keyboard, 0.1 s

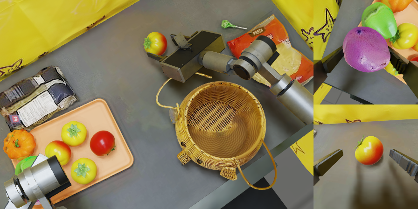R 17 1042 441, -58 66 47, 73 17 67, 86. L -299 999 37, -18 98 5, 48 4 88, 67. Camera 1116, 0 97 25, 100 0 0

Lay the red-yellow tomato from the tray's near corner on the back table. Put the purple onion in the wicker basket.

R> d1 r3 w3 L> x26
